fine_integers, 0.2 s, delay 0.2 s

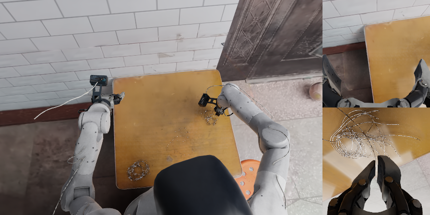R 531 -301 47, 6 0 -100, 82 -57 5, 1. L 560 251 358, 81 -11 -58, -14 -99 0, 126. Camera 45 56 1300, 40 -3 -91, -10 -99 -2
53050,-30078,4686,27562,14471,821,145,55994,25087,35781,27318,-1868,14057,12608

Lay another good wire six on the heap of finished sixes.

54036,-31661,3573,27650,14212,805,0,55994,25087,35781,27318,-1868,14057,12620
